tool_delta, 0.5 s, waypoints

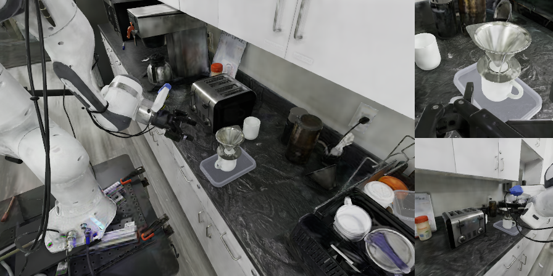R -54 531 636, 90 43 -6, -7 0 -100, 88. Camera 719, -1 66 75, 100 1 0

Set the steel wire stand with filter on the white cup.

R501502502500501500501
